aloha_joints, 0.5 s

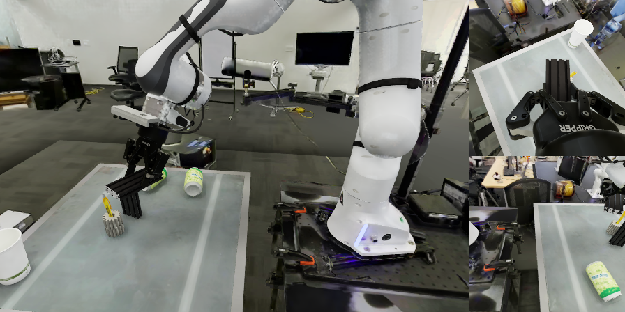R joints -21 14 19 -126 46 147 76, 607 42 189, 28 45 -85, 88 -48 4, 61. Camera 287 593 573, 9 -88 -47, -99 -11 1
[-0.359, 0.246, 0.330, -2.207, 0.799, 2.569, 1.323, 0.70]

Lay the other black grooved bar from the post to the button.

[-0.341, 0.451, 0.263, -1.740, 0.547, 2.231, 1.406, 0.23]
